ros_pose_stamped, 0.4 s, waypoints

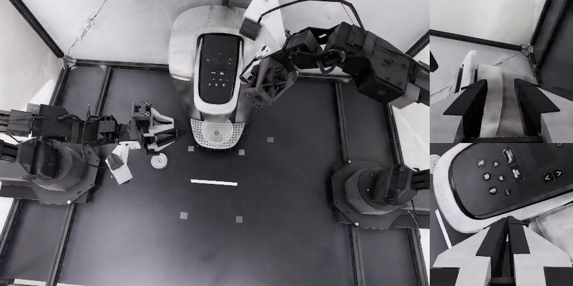R 158 -60 348, 23 60 -77, 93 -36 0, 0. L 72 78 265, 15 -99 -6, -22 2 -98, 23. Camera -160 -18 786, 36 3 -93, 7 -100 0
right_pose: {position: {x: 0.1576, y: -0.0599, z: 0.3476}, orientation: {x: -0.777, y: -0.530, z: -0.280, w: 0.193}}
right_gripper: {position: 0.0000}
left_pose: {position: {x: 0.0717, y: 0.0779, z: 0.2650}, orientation: {x: 0.132, y: -0.715, z: 0.687, w: 0.021}}
left_gripper: {position: 0.0231}

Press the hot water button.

right_pose: {position: {x: 0.1757, y: -0.0349, z: 0.3549}, orientation: {x: -0.794, y: -0.534, z: -0.240, w: 0.163}}
left_pose: {position: {x: 0.0804, y: 0.0759, z: 0.2952}, orientation: {x: 0.009, y: -0.714, z: 0.700, w: -0.012}}
left_gripper: {position: 0.0240}
